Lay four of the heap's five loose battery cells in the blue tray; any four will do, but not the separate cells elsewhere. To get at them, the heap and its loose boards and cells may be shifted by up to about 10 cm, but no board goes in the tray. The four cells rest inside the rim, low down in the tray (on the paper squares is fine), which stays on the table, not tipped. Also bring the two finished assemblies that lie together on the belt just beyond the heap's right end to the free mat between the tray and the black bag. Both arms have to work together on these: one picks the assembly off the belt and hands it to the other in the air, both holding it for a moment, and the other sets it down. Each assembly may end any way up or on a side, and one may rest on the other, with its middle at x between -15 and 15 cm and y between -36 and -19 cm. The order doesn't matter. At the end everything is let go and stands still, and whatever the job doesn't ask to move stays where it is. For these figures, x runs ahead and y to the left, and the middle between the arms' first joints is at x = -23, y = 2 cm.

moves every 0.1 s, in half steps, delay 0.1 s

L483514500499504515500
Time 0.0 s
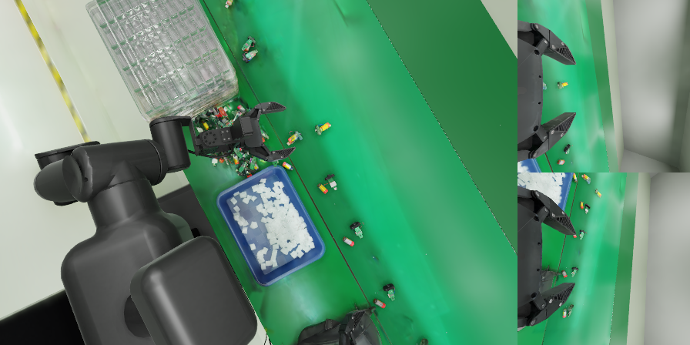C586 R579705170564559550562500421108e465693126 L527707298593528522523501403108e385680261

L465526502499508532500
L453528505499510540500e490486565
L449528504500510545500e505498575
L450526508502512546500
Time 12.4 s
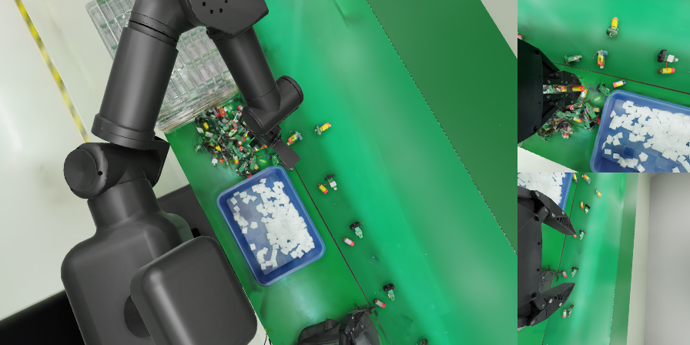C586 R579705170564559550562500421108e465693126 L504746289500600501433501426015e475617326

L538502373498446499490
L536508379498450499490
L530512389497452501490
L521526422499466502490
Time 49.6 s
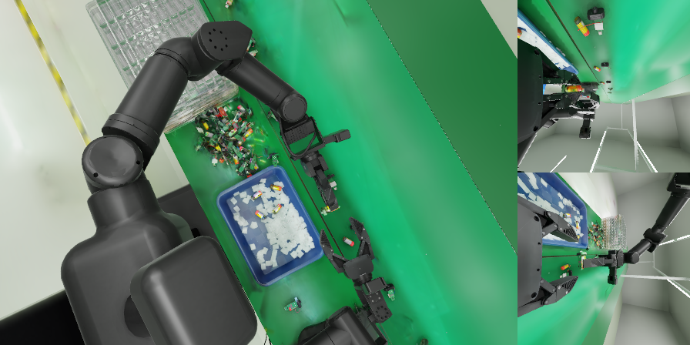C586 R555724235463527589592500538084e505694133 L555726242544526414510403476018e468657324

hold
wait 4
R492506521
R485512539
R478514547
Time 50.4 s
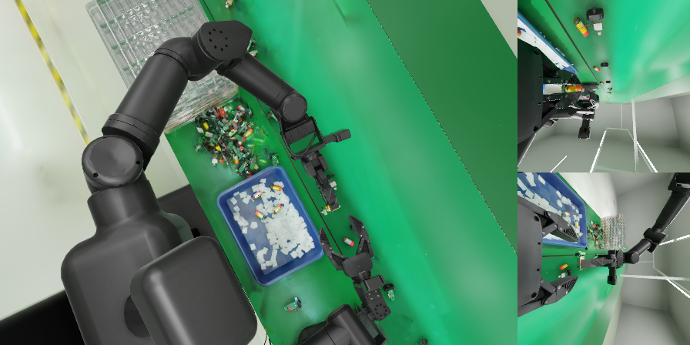C586 R554725239463526589592499538084e504694134 L555726242544526414510403476018e468657324

R479514548
R485510533
R493506519
R500506506
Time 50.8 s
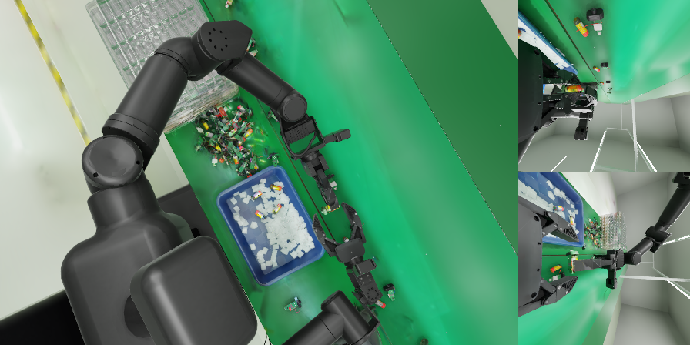C586 R550726246463526589592499538084e503696138 L555726242544526414510403476018e468657324

R499504502
hold
hold
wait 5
R500502500500500500460
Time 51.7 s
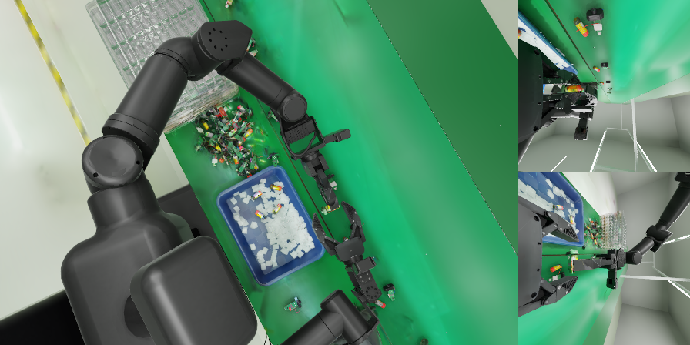C586 R550727246463526589592500538084e503696138 L555726242544526414510403476018e468657324

R500500500500500500460
R499500502500500500460
R499500502500500500460
R499500502500500500460
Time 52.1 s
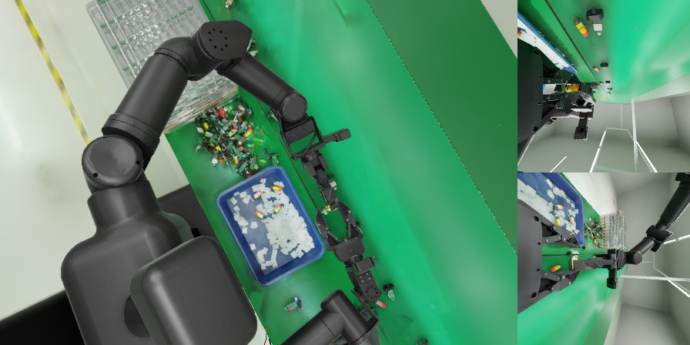C586 R550727246463526589592500538056e503696138 L555726242544526414510403476018e468657324

R499500502500500500460
R500500500500500500460
hold
L499498502500500500524
L498498506500500500524
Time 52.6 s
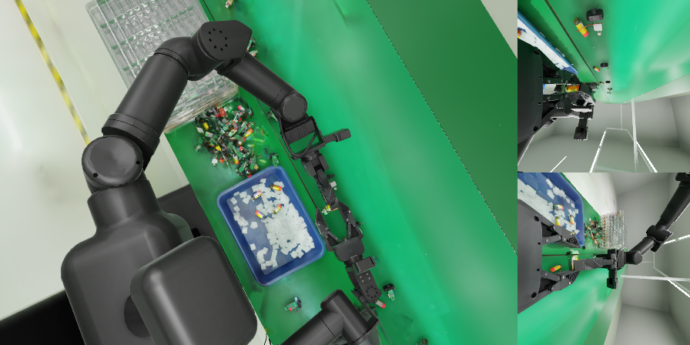C586 R550727246463526589592500538056e503696138 L555726242544526414510403476020e467656324

R504500491 L488492525500500500520
R506498479496500499490 L477488543500500500508
R509508443481500493490 L471486558
R509516416469500486490 L467482562
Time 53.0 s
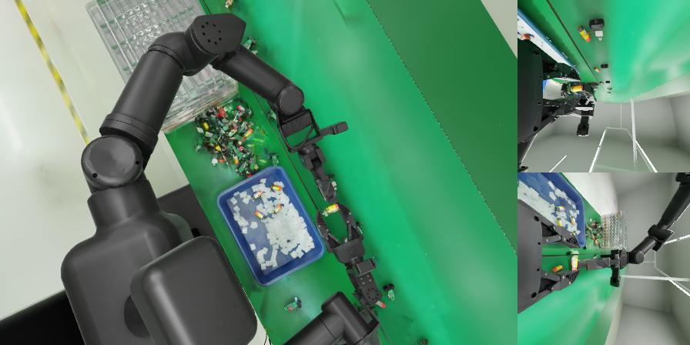C586 R551728242464532588592500538056e503694133 L551723249544526414510403476040e464654327

R509526388454500480490 L474486550
R504534373443500476490 L483492532
R503534368439498474490 L491496512
R499534369439498474490 L496500505
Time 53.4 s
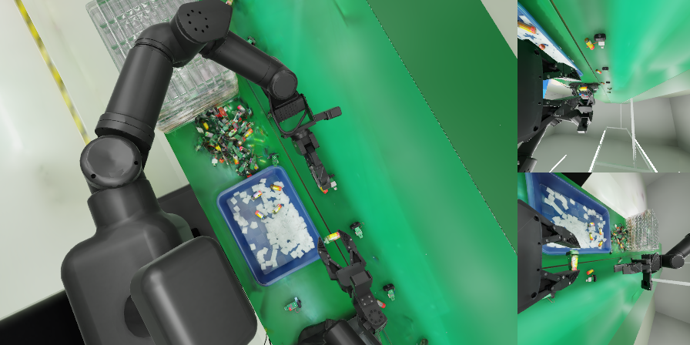C586 R553735217473568568593500537056e504685117 L548721257545526414510403476040e459651330

R499534369439498474490
R495536369438498476490
R494536371438498476490
R492536375440496477490
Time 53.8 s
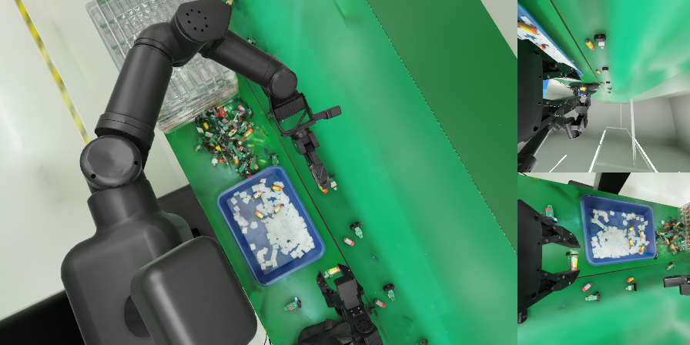C586 R555742189490595529593499537056e507674105 L547721257545526414510403476040e459651330

R491538400451496483490
R493538422462498487490
R496542455479498494490
R495546481492498499490
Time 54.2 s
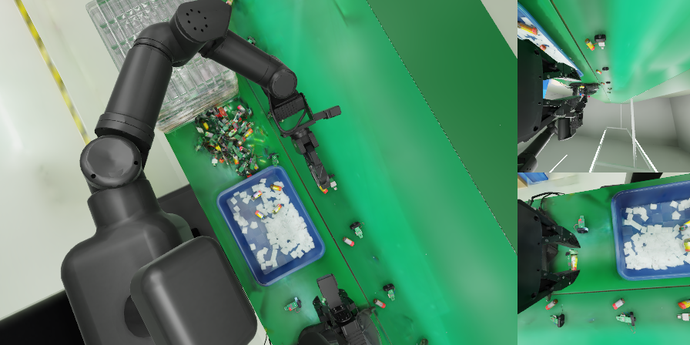C586 R554751172500600502592500538056e510669102 L547721257544526414510403476040e459651330

R500544494
R499542497
R497530497
R497520497
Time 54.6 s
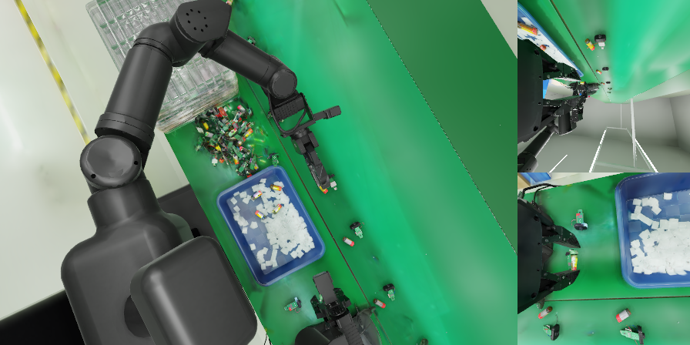C586 R555758171500600501592499538056e509671103 L547721257544526414510403476040e459651330

R498510499
R498504499
hold
hold
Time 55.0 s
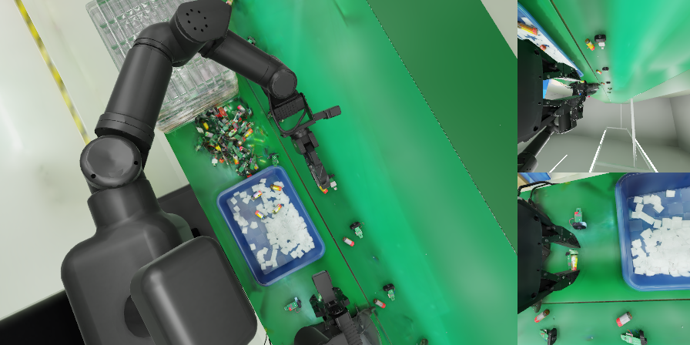C586 R554760171500600501592500538056e509672104 L547721257544526414510403476040e459651330

R501500498500500500523
R501498498500500500523
R501476498500500500520
R498456499500500500509
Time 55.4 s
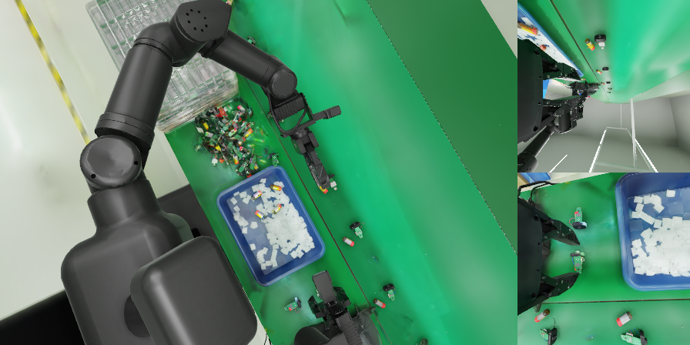C586 R554758171500600501592500538076e509671103 L547721257544526414510403476040e459651330

R502434501
R502422501
R504436500
R506456502
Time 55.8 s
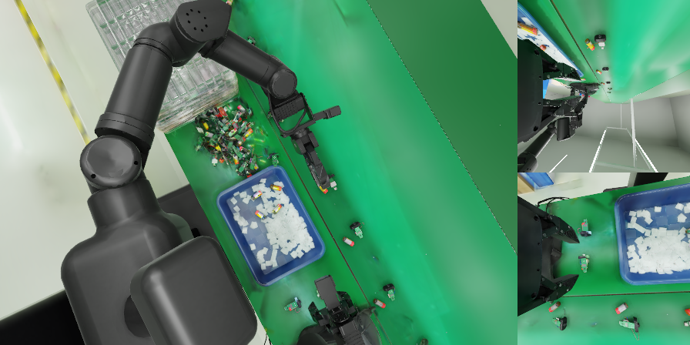C586 R554745171500600501592500538078e511667101 L547721257544526414510403476040e459651330

R502478501
R504490501
R502496501
hold
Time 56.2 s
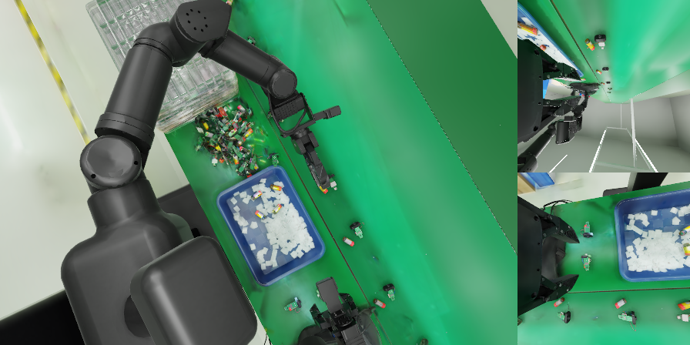C586 R554743171500600501592500538078e512665100 L547721257544526414510403476040e459651330

hold
hold
hold
hold
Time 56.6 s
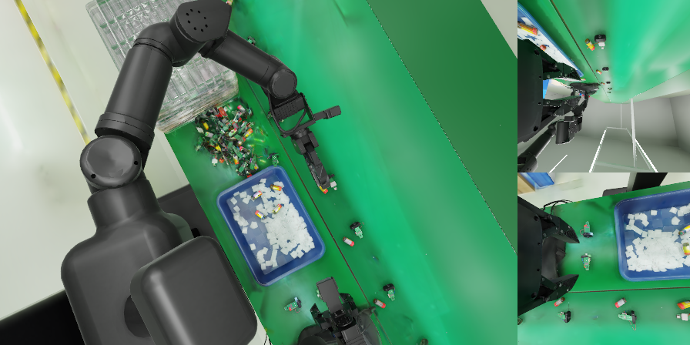C586 R554742171500600501592500538078e512665100 L547721257544526414510403476040e459651330

hold
hold
hold
hold
